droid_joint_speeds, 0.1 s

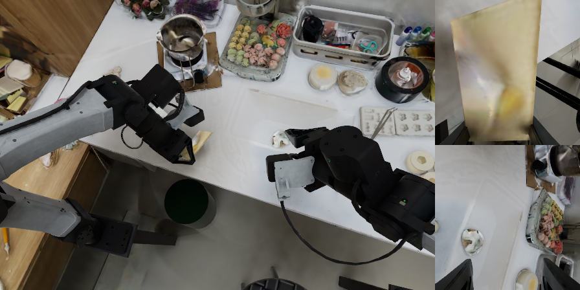R joints 56 88 59 -10 4 -65, 256 -39 168, 49 61 -63, 66 22 72, 53. L joints -30 92 62 -55 24 -6, 216 195 89, -14 -40 -91, -40 -81 42, 42. Camera 47 -5 742, 30 19 -94, 22 -97 -12

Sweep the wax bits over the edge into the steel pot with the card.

[0.04, 0.20, 0.12, 0.09, -0.12, -0.21, 0.48, 0.01, 0.26, 0.25, -0.11, 0.15, 0.35, 0.62]
